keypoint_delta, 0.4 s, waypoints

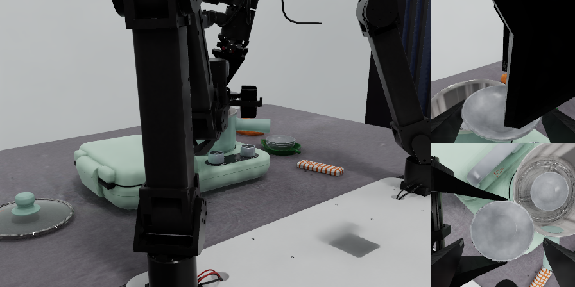R 20 135 947, -22 97 5, 11 -3 99, 87. L 9 168 942, 12 2 99, 99 0 -12, 77. Camera 361, 0 27 96, 100 0 0

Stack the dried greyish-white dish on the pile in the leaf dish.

R495519501499499494500501503 L500500500488500501512500498
